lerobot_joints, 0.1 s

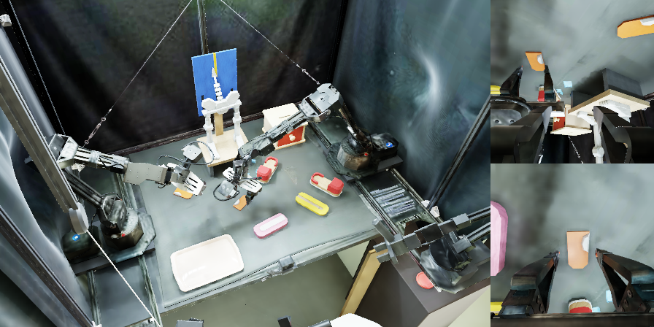R joints 0 32 -7 5 58 -32, -16 35 33, -7 11 -99, 87 50 -1, 54. L joints -23 -31 49 -139 -53 106, 3 185 170, 32 -56 -77, 86 51 -1, 44. Camera -826 349 1153, 63 -26 -73, -38 -92 0
{"right_j1.pos": -0.1, "right_j2.pos": 31.8, "right_j3.pos": -7.1, "right_j4.pos": 4.8, "right_j5.pos": 58.1, "right_j6.pos": -31.5, "right_grip.pos": 87, "left_j1.pos": -23.1, "left_j2.pos": -30.9, "left_j3.pos": 49.1, "left_j4.pos": -139.3, "left_j5.pos": -53.3, "left_j6.pos": 106.1, "left_grip.pos": 71}

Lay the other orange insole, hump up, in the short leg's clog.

{"right_j1.pos": -0.2, "right_j2.pos": 32.1, "right_j3.pos": -7.3, "right_j4.pos": 4.9, "right_j5.pos": 57.8, "right_j6.pos": -31.6, "right_grip.pos": 87, "left_j1.pos": -23.1, "left_j2.pos": -30.9, "left_j3.pos": 49.1, "left_j4.pos": -139.3, "left_j5.pos": -53.3, "left_j6.pos": 106.1, "left_grip.pos": 71}
